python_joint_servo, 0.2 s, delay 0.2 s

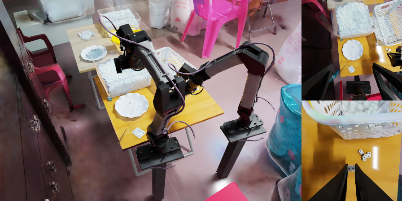R joints 44 95 49 -19 15 28, 289 -18 64, 48 9 -88, 20 -98 1, 15. L joints 13 74 91 -79 5 12, 274 275 319, 47 1 -88, -1 -100 -1, 90. Camera -559 448 991, 66 -21 -72, -31 -95 -1
right.servo_j([0.759, 1.659, 0.849, -0.329, 0.265, 0.488])
right.gripper.move(0.015)
left.servo_j([0.221, 1.292, 1.585, -1.377, 0.095, 0.208])
left.gripper.move(0.090)

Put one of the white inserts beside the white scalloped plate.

right.servo_j([0.878, 1.735, 0.968, -0.371, 0.129, 0.258])
right.gripper.move(0.013)
